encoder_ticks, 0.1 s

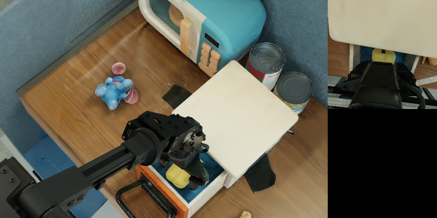R joints 3 3 35 -5 47 -6, 261 1 69, -3 -1 -100, 19 -98 1, 50. Camera 73 -166 847, 28 31 -91, 74 -67 0
2080,2077,2449,1995,2588,1977,50

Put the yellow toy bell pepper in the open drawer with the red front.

2092,2000,2392,2002,2703,1975,51
